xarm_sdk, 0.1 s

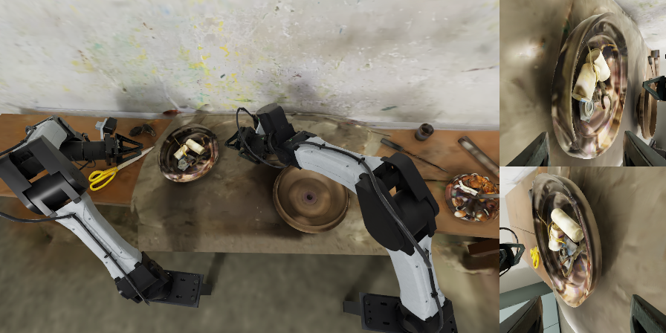R 394 153 102, 19 82 -54, -3 -55 -84, 59. L 373 466 98, 39 -77 -50, -2 -55 84, 50. Camera 8 16 732, 46 12 -88, 11 -99 -8
right.set_servo_cartesian([394.3, 152.6, 101.6, -123.0, -4.6, -10.2])
right.set_gripper_position(514)
left.set_servo_cartesian([372.9, 466.2, 97.6, 120.8, -13.2, 19.4])
left.set_gripper_position(430)

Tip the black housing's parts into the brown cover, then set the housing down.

right.set_servo_cartesian([391.7, 165.3, 102.1, -121.0, -4.6, -9.2])
right.set_gripper_position(505)
left.set_servo_cartesian([375.9, 464.7, 102.3, 117.4, -12.2, 22.2])
left.set_gripper_position(439)
